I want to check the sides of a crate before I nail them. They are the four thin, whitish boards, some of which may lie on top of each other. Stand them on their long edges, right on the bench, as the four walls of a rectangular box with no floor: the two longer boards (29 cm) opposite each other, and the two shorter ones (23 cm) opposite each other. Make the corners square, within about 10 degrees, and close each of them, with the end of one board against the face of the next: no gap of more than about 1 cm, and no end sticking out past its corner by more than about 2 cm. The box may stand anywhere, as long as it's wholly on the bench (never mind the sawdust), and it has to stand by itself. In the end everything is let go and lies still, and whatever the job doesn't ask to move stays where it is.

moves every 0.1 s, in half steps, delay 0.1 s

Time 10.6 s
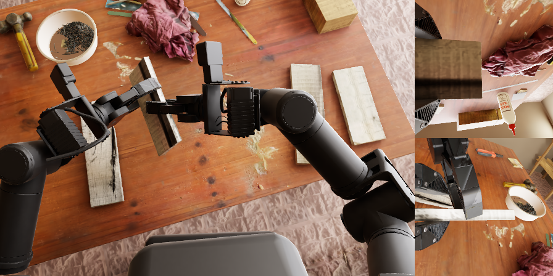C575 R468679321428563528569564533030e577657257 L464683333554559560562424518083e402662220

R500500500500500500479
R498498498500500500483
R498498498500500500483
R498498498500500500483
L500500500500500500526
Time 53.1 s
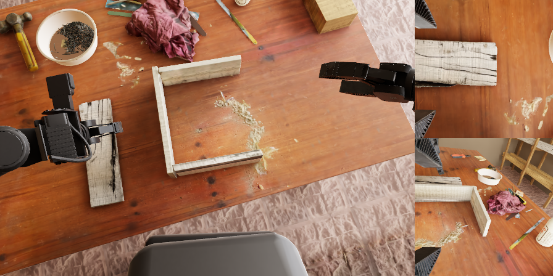C575 R557655325427558536564577506108e626619230 L425703312493594532598500520108e373607239

L497524496
L496518498
L496516498498498500500
L498514498
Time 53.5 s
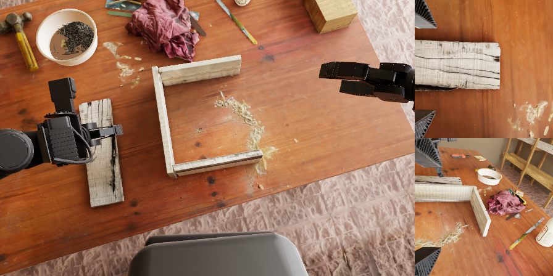C575 R557655325427558536564577506108e626619230 L424706312493595532598500520108e373608240

L498514498
L498514498
L498512498
L498508498
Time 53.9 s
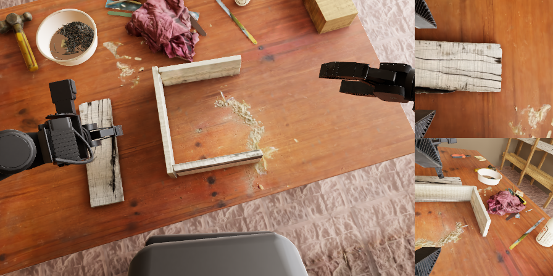C575 R557655325427558536564577506108e626619230 L424709312493595531598500521108e373608240

L498506500
L500504500
hold
hold
